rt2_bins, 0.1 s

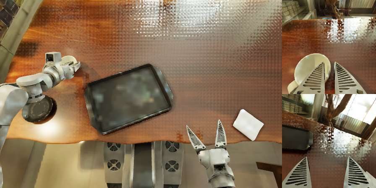R 361 -258 104, 93 0 -37, 13 -94 31, 119. L 700 382 65, 77 -5 -64, -7 -100 0, 30. Camera 216 -1 753, 41 2 -91, 2 -100 -1

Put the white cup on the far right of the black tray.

0 128 128 128 128 128 128 2 128 128 127 128 128 128 204
